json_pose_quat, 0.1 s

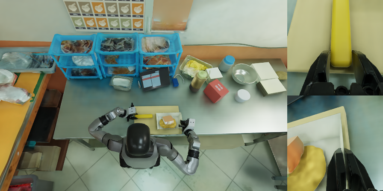R 201 -296 63, 83 22 -52, 6 -95 -32, 2. L 236 26 45, 4 -76 -65, -100 -6 0, 27. Camera -166 -6 1124, 47 -1 -88, 2 -100 2
{"right": {"position": [0.201, -0.296, 0.063], "rotation": [0.155, -0.869, 0.051, -0.467], "gripper": 0.002}, "left": {"position": [0.236, 0.026, 0.045], "rotation": [0.289, 0.660, -0.623, 0.304], "gripper": 0.027}}

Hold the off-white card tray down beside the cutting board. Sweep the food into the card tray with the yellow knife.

{"right": {"position": [0.200, -0.298, 0.062], "rotation": [0.154, -0.871, 0.052, -0.464], "gripper": 0.020}, "left": {"rotation": [0.289, 0.660, -0.623, 0.303], "gripper": 0.049}}
